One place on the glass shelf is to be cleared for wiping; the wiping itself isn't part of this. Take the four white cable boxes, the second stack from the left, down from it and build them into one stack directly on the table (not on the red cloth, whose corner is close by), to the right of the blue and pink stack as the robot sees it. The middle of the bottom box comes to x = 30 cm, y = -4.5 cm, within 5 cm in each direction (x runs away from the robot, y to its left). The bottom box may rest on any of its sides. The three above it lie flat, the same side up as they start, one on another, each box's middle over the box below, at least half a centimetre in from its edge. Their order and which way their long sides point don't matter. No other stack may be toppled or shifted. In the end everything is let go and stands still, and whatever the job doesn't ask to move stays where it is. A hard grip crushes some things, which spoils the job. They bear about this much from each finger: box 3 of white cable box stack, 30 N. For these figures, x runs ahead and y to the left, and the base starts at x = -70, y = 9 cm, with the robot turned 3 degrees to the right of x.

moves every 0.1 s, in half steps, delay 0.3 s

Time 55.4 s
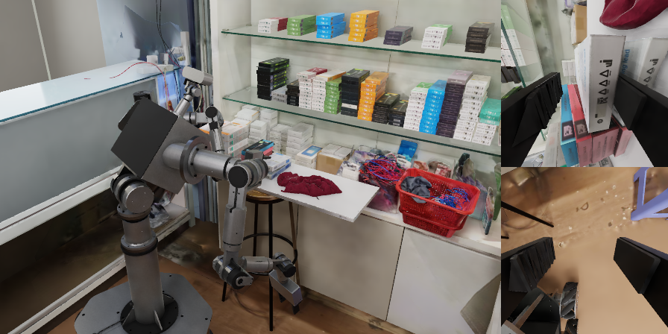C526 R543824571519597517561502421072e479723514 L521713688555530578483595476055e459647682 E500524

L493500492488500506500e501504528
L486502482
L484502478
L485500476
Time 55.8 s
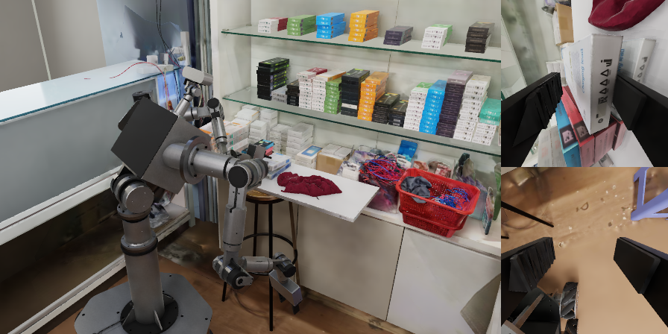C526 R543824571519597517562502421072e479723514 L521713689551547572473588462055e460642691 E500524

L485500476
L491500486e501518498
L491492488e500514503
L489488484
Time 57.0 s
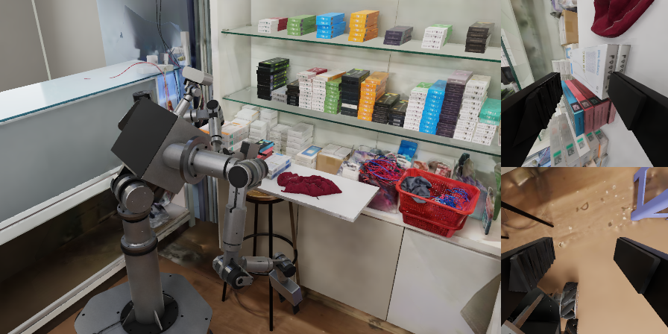C526 R543824571519597517562502421072e479723514 L514705680552545573475589463055e459643687 E500524

L500488497
Le502508501
Le500510503
hold
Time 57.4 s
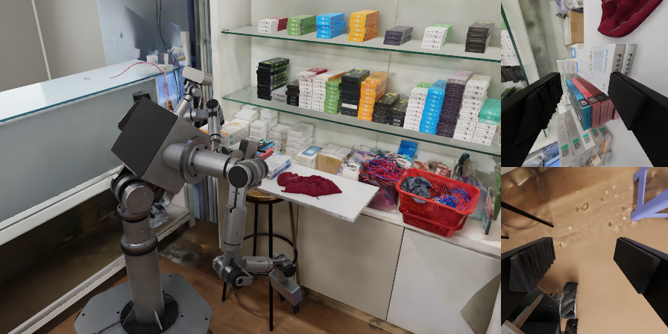C526 R543824571519597517562502421072e479723514 L514701679552542574476591466055e459643687 E500524

hold
hold
L509492512501500498500e500494507
L533468547505500496500e501470528
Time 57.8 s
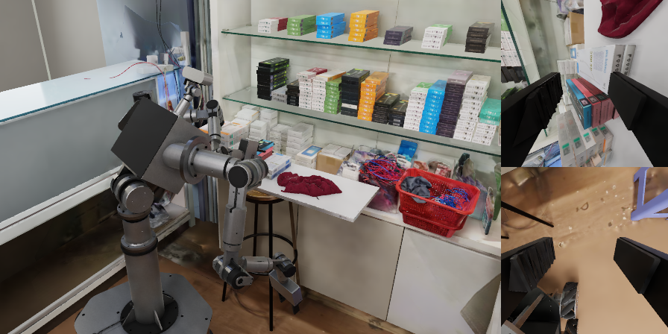C526 R543824571519597517562502421072e479723514 L513700678553542574475591466055e459642687 E500524

L559436591511500496500e497438555
L574402632512498494500e488410576
L572370668512496494500e471390596
L559350691511496496500e453380607
L536342699508494496500e432380609
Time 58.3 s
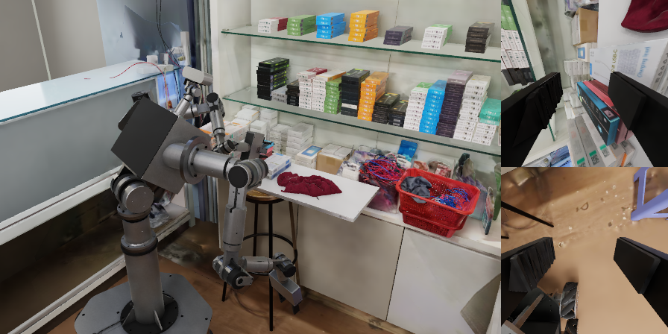C526 R543824571519597517561502421072e479723514 L522691692554537576477593471055e458634695 E500524

L509344696504494495500e414390603
L487360682e402404599
L470382657497498498500e398426586
L464410625492500497500e407448571
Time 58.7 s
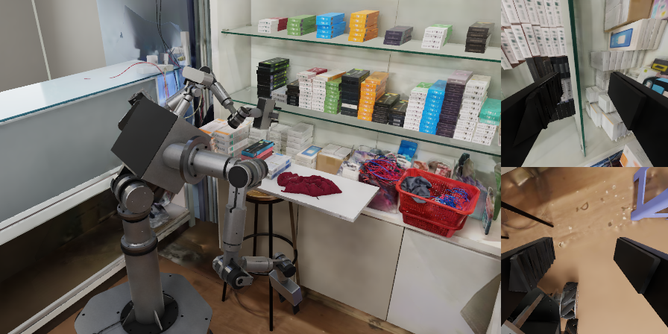C526 R543824570519597517561502421072e479723514 L534661732553531579479595477055e447610717 E500524

L469438589492502497500e426466552
L480464550e456482529
L491484518e484496511
L498498503
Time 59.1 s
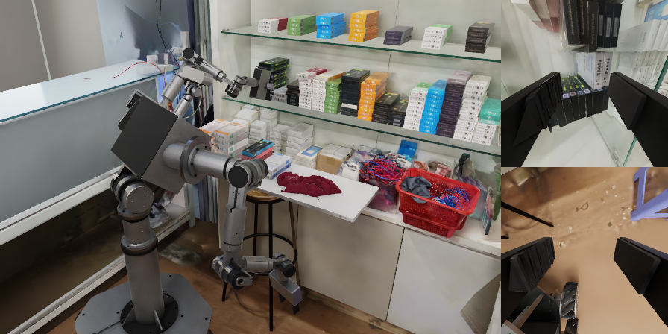C526 R543824571519597517561502421072e479723514 L529638763554532578480595474055e429595733 E500524

hold
hold
hold
L510504507e504504501
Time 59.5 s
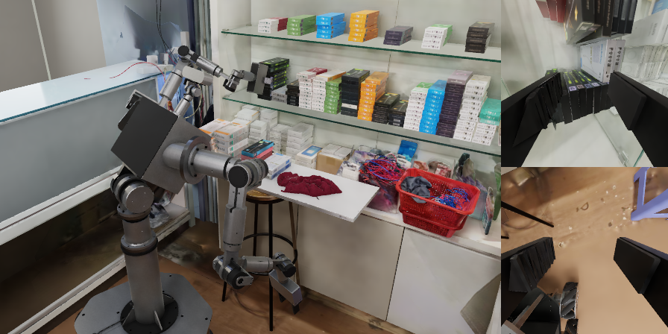C526 R543824571519597517562502421072e479723514 L527635767554533578481594473055e424593737 E500524

L530512527497502500500e513512502
L552520551493502502500e524524505
L563524572494502501500e534534505
L568524586497504500500e535538506
L563518592502504501500e535542506
L553508587504504498500e531538506
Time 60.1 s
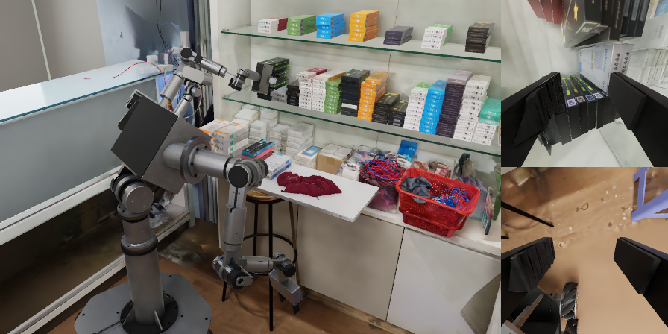C526 R543824571519597517562502421072e479723514 L535638775555536575480593471055e427597738 E500524

L539504569506504499500e522530504
L520500543506502499500e513520502
L506500515e503506502
hold
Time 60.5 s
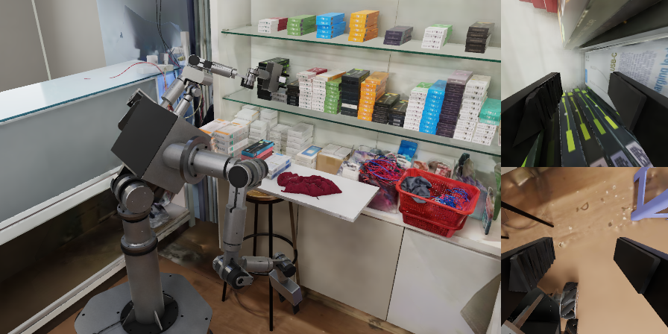C526 R543824571519597517562502421072e479723514 L549640793558535573479594473055e434604739 E500524

hold
hold
hold
L500512500
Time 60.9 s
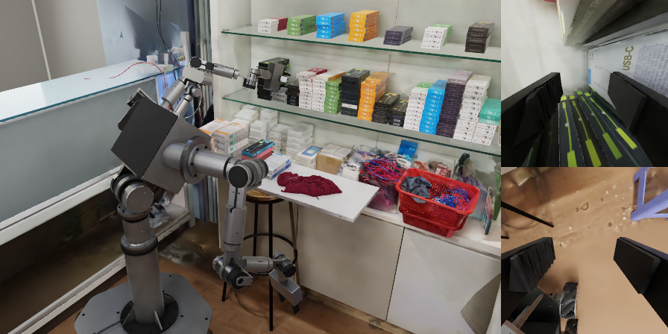C526 R543824571519597517562502421072e479723514 L550641797559534574479594474055e435607739 E500524

L500524500
L500528500
L500526500
L494514491
L488502479
L489502474
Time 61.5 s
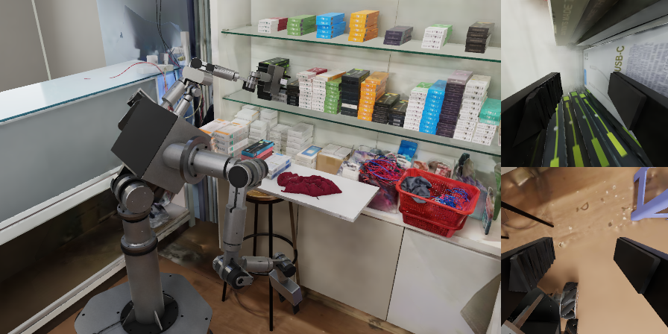C526 R543824571519597517562502421072e479723514 L550644797559533574479594475055e436608740 E500524

L489502474
L486502475
L488502476
L489502474
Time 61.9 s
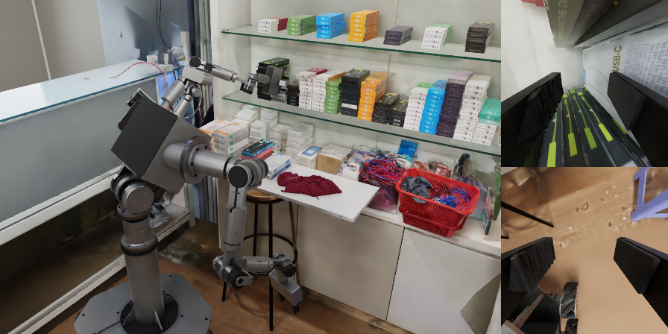C526 R543824571519597517562502421072e479723514 L548644793559532574480595475054e434606740 E500524

L490502480
L494490488
L496478492
L496478492
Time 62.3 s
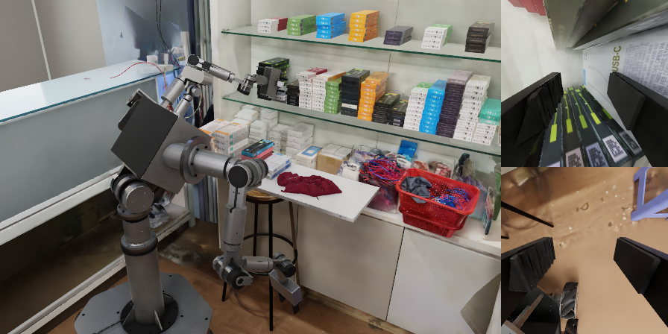C526 R543824571519597517562502421072e479723514 L545645788559532574480595475053e432604740 E500524

L491490486
L488496479501498498500
L487496478504498498500
L485498476504498498500
